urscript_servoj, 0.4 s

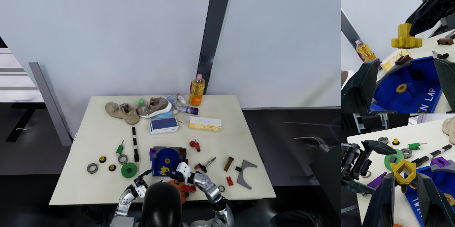R joints -32 -41 1 -38 55 57 33, 255 -6 177, 28 93 -22, 95 -30 -2, 21. L joints 6 14 -2 -29 2 -19 -40, 236 44 154, 61 -76 22, -60 -63 -49, 62. Camera -84 -17 987, 66 2 -75, 7 -100 3
servoj([-0.5642, -0.7165, 0.0149, -0.6635, 0.9593, 0.9866, 0.5765]) # right
rq_move(191) # right
servoj([0.1088, 0.2512, -0.0301, -0.5125, 0.0295, -0.3230, -0.6918]) # left
rq_move(70) # left

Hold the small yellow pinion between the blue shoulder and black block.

rq_move(255) # right
servoj([0.0256, 0.2151, -0.0956, -0.5532, 0.0823, -0.1927, -0.6726]) # left
rq_move(73) # left
